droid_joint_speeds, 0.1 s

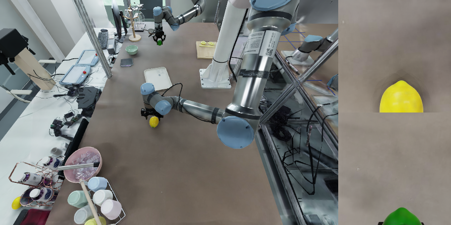R joints 54 -74 95 -80 125 -55, 535 -436 98, 0 0 -100, 98 17 0, 50. L joints -55 -99 -91 -112 -126 49, 514 508 64, 0 -1 -100, -100 8 0, 88. Camera 377 1057 922, 2 -58 -81, -100 -3 -1

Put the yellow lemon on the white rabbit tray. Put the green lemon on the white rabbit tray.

[0.00, 0.00, 0.00, 0.00, 0.00, 0.00, 0.89, 0.02, -0.01, 0.05, -0.05, 0.01, -0.02, 0.00]
